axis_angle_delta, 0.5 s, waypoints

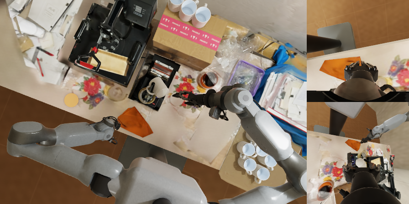R 392 53 348, -17 58 -80, 6 82 58, 88. L 146 341 13, 10 -2 -99, 18 98 0, 11. Camera 284 145 1331, 5 2 -100, 37 -93 0

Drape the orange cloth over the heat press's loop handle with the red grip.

right position: 0.0 0.0 0.0; gripper: 8.9
left position: 2.5 -1.8 9.0; rotation: -0.91 -0.20 -0.36 8.6; gripper: 0.0
